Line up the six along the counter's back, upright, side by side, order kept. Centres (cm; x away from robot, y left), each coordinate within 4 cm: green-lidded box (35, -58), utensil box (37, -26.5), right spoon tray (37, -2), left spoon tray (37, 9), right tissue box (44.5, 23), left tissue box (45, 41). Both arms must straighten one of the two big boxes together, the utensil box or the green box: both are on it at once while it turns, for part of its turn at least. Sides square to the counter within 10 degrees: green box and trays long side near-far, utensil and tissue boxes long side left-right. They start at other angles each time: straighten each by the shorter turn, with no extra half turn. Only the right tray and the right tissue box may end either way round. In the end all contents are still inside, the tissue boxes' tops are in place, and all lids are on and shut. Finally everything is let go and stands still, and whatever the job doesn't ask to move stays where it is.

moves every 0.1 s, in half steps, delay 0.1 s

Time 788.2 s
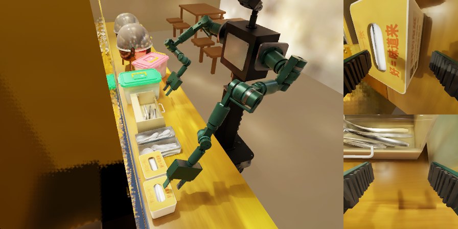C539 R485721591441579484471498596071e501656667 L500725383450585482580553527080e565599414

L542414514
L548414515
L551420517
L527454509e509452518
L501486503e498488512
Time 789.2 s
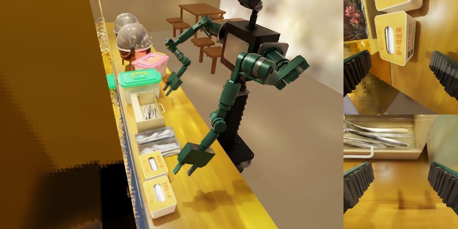C539 R485721591441579484471498596071e501656667 L512704387449584482580554526080e569575419

hold
hold
hold
hold
hold
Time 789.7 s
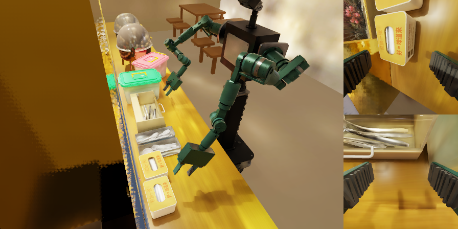C539 R485721591441579484471498596071e501656667 L512704387449584482580554526080e569575419

hold
hold
hold
hold
hold
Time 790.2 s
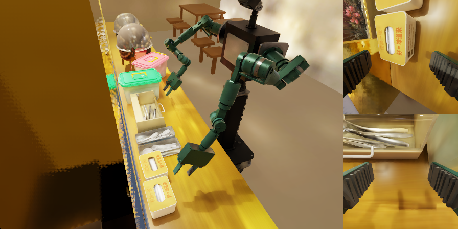C539 R485721591441579484471498596071e501656667 L512704387449584482580554526080e569575419

done
